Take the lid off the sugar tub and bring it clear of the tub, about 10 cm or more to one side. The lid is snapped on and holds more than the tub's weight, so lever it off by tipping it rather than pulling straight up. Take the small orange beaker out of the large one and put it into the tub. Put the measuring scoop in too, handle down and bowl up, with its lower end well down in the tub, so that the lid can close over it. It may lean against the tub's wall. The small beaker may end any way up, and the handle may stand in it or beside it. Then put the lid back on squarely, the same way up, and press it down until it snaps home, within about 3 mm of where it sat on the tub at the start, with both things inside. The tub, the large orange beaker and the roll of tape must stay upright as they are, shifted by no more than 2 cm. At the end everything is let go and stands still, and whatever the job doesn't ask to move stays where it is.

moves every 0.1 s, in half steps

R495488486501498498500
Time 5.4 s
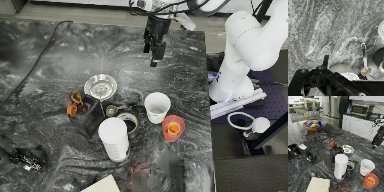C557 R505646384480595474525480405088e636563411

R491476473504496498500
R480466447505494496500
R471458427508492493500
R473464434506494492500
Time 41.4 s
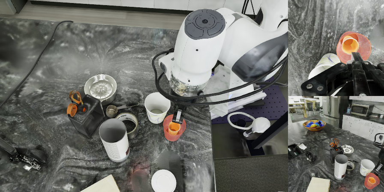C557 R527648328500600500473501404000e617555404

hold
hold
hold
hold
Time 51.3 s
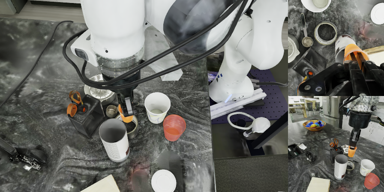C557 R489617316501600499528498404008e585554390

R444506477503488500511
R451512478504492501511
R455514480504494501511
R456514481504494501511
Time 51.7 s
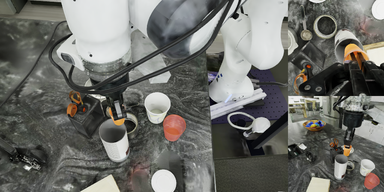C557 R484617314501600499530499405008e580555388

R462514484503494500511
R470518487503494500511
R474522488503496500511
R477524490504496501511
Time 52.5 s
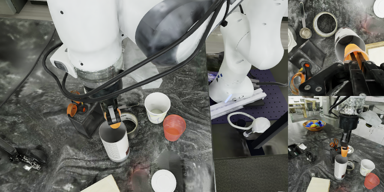C557 R481620314502600500531499405008e576556386

R483512489502496504511
R483512489502496504511
R483512489500496503511
R484512488500496503511
R485508486500498503511
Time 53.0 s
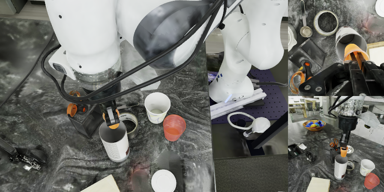C557 R480621313502600501532500405008e576556386

R491504488500498503511
R496500492499500502511
R499498494499500502511
R500496500500500500511
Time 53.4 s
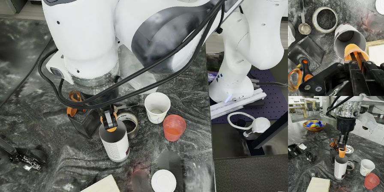C557 R479622312501600500533500406008e574557385

R502498501500502500511
R503500502500502500511
R503500502500502500511
R503500502500502500511
R503500502500502500511
R503500502500502500511
R503500502500502500511
R503500502500500500511
R503500502500500500511
R503500502500500500511
R503500502500500500511
R503500502500500500511
R503500502500500500511
R505522504500500500511
R505544504500500500511
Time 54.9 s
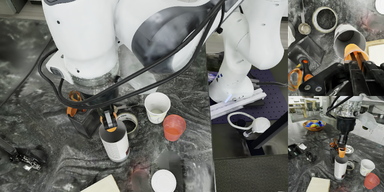C557 R479622312501600500533500406008e574557385

R503572502500500500510
R503586502500500500511
R503570502500500500510
R502564504500500500510
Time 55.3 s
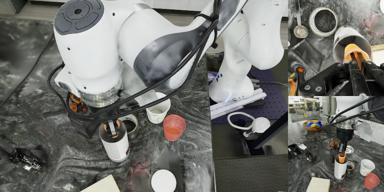C557 R480633312501600501533500406008e575557385

R499556502499500502510
R497552500499500502511
R496538502499500502511
R496532502499502502511
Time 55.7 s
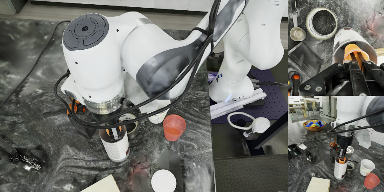C557 R480640312501600501533500406008e575557385

R494528501499502502511
R494528501499500502511
R494528501499500502511
R493522500500500500511
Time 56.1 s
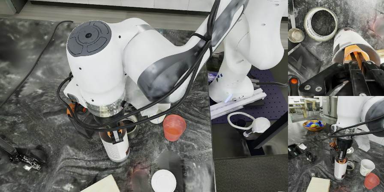C557 R480643312501600501533500406008e574557385

R493522500500500500510
R491522498500500500510
R491524498499500502511
R490520500499500502510
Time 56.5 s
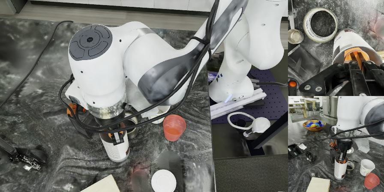C557 R481645312501600501533500406008e574557385

R490516500499500502510
R490510500500500500511
R490508500500500500511
R490508500500500500510
R490508500500500500510
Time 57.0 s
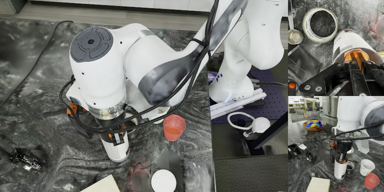C557 R481646312501600500533500406008e574557385

R490508500500500500496
R491506498
R494504498
R496500499
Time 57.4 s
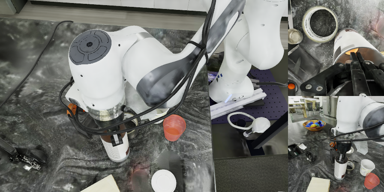C557 R480647313501600500533500405004e573557385

R497496498
R497496498
R497496498
hold
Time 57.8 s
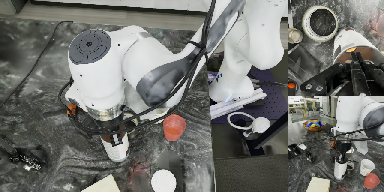C557 R479647312501600500533500405004e573557384

hold
hold
hold
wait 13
R502476501
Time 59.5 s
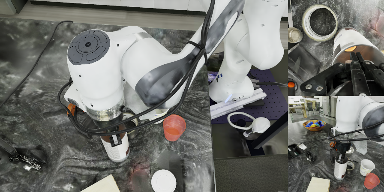C557 R479647312501600500533500406004e573557384

R502454501
R502418501
R502392501
R505402529498500503497
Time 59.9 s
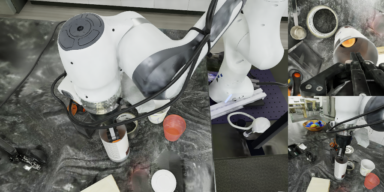C557 R479637312501600501533501406004e574557385

R506422558496498505514
R509446580495496506500
R512474595495496506529
R520498601494496508519
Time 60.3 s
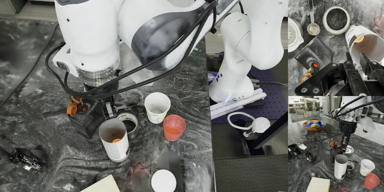C557 R477627323498600501535502406025e579555389

R526516604494496508512
R524520577491496508500
R523534568490496510500
R522546567489496511500
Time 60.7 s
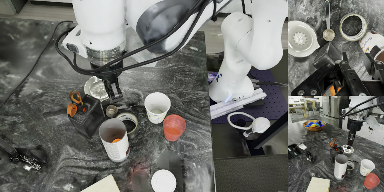C557 R478629336496600501537503407033e586553394

R519558573487496513500
R519550560489496511500
R520558553489496511500
R519568545489496511500
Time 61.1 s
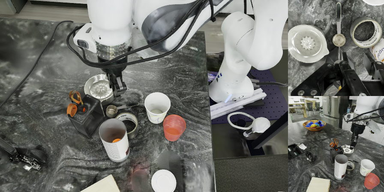C557 R478637345492600499540502408033e591553397

R519580545487496513500
R518590539489498511500
R517588533489498511500
R516578525490498510500
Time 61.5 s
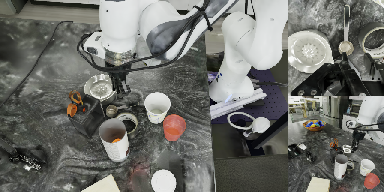C557 R479649350489599497542502409033e593552398

R515564517490500510500
R513552510491502508500
R510542507491502508500
R508536506492502507500
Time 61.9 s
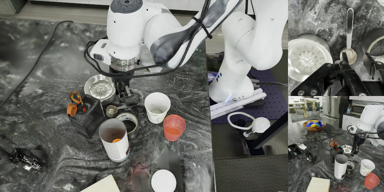C557 R480657352487599496543502410033e593552398

R506528505492502507500
R505526504494502505500
R503526502494502505500
R500526503494502505500
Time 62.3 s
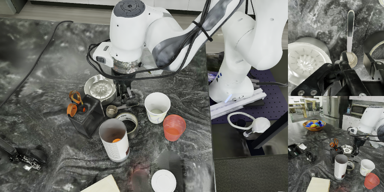C557 R481659352487599496544502410033e593552398

R499528502494504505500
R499526502494504505500
R499520502495504504500
R500514503495504504500
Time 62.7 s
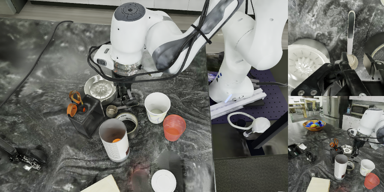C557 R481662352487599496544502410033e592552398

R499510502494504505500
R499508502494504505500
R499508502494504505500
R503508502495502504500
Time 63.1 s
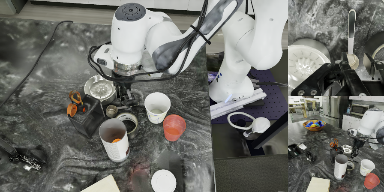C557 R480663353486599494543501409033e592552398

R504504501
R506500499
R504496498
R504494498
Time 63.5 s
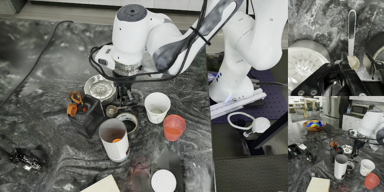C557 R480664353485599493542500409033e592552398

R503494500
R502496501
R503498502
hold
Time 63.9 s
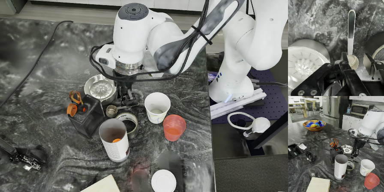C557 R480663353484599493543500410033e593552398

hold
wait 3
R502516501
R502530504501498498500
R500544503
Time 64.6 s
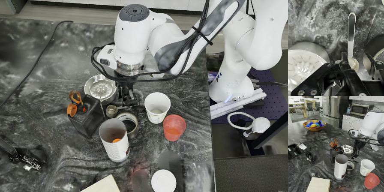C557 R482665353485599493543500410033e593552398

R496550502
R493550500
R490538497
R490534497
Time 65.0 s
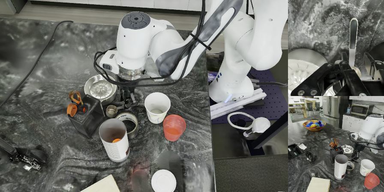C557 R482670354485599493543500410033e591553397

R488528496
R488528496
R490528497
R490530497
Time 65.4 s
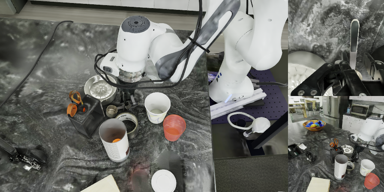C557 R482673354485599493543500410033e589553397

R490530497
R490526497
R488518496
R488514496
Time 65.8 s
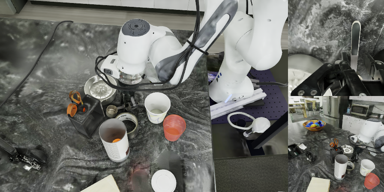C557 R482675354485599493543500410033e588553396

R488510496
R490508497
R490508497
R490508497
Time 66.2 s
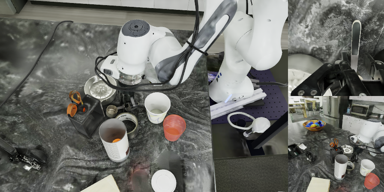C557 R482676354485599493543500410033e587553396

R492506497
R492504497
R494500498
R494496498
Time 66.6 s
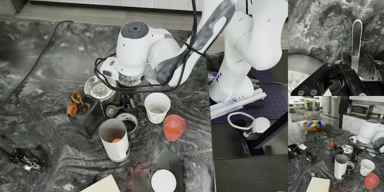C557 R481677353485599493543500410033e586553396

R496496499
hold
hold
hold
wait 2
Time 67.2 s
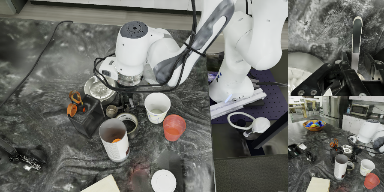C557 R481676353485599493543500410033e586553396

R503500502500498500468
R502500501500498500468
R502500501500498500471
R502500501498500499481
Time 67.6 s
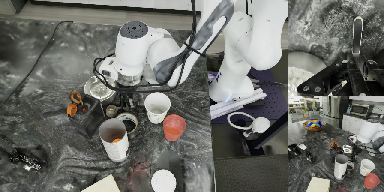C557 R481676353485599493544500410013e586553396

R503500500498500499488
R503500500498500499488
R503500500500500500488
R504500498
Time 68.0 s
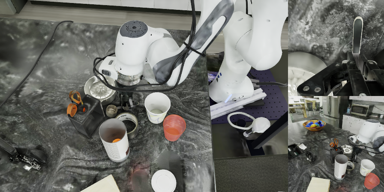C557 R481676353485599493544500410013e586553396

R504500498
R504500498
R504500498
R504500498
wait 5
R510488507
R517474513
R531458532
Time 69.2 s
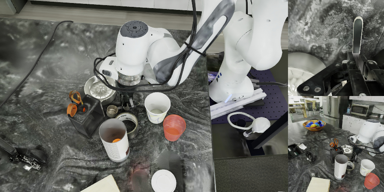C557 R481676353485599493544500410013e587553396

R545444550
R557442567500504500490
R566446578499508502490
R565456580499508502490
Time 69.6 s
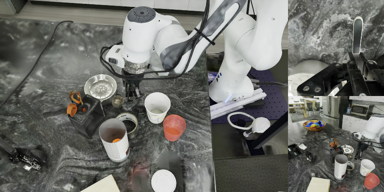C557 R488669361486599493541499409013e598552401

R567468584500510503490
R567478587500510503490
R567484590502510504490
R566494591502510504490
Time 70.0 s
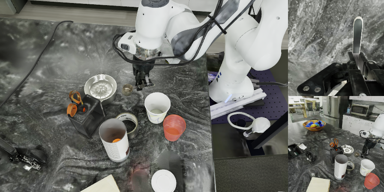C557 R497667372486599493535498406013e611554405

R566498594502510504490
R556500581502508504490
R551506575504508505490
R543510566505506504490
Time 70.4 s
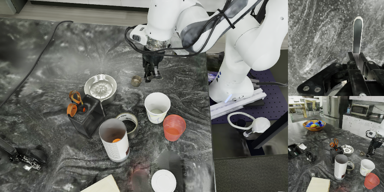C557 R505669382486599493529498404013e621556408

R538512559505504504490
R523506546
R515508537
R508510532504498505490
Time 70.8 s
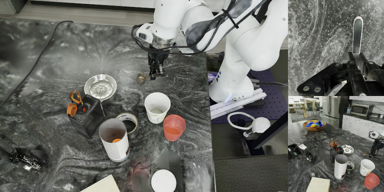C557 R509672387486599494527498404013e626558408

R507512530504498505490
R502512530504498505490
R496508528502498507490
R493508525504498508490
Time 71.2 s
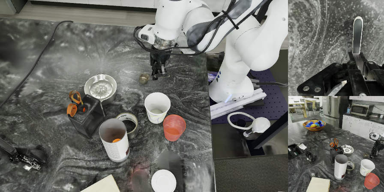C557 R511674388488599494527497404013e626558408

R490510523504498508490
R490512520504498508490
R488510519504498508490
R488506519504498508490
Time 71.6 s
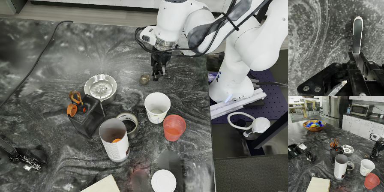C557 R512676389487599494527498404013e626558408

R485502519504498505490
R485500519504498505490
R485500519504498505490
R485500519504498505540
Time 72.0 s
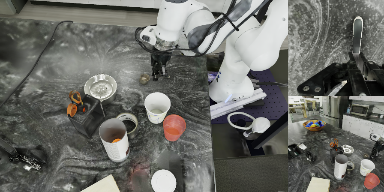C557 R512676389486599494527498404013e626558408

R488502516504498505540
R493502510503498502540
R496502505502500501540
R497502500500500500534
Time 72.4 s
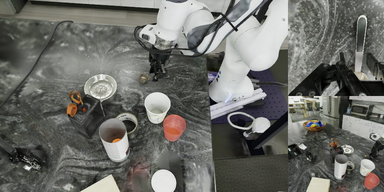C557 R510676391484599495528500404046e626558407

R498500499500500500525
R501500498500500500516
R501500498500500500507
hold
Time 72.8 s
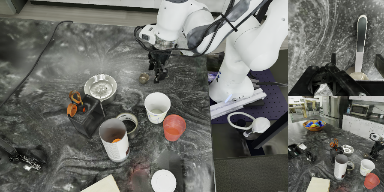C557 R510676391484599495528500404067e625558407

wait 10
R497498498504500485500
R494498495508500470500
R489496494513500457500
R480494493516502447500
R476496492517504442500
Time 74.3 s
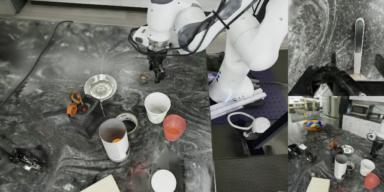C557 R511676391501600500529499404067e617555405

R473498492518504441500
R472500491518504441500
R472500491520504442500
R472498491520502442500
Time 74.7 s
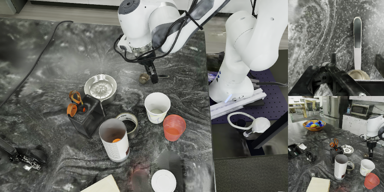C557 R510676391526596507529499404067e597553401

R472496491520502442500
R472494491520502442500
R472494491521504440500
R470492490522504441500
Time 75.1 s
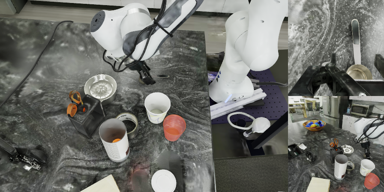C557 R508675390551585513528498404067e576555397

R470492490521502443500
R467492487517502458500
R467492487512502471500
R469488488511502483500
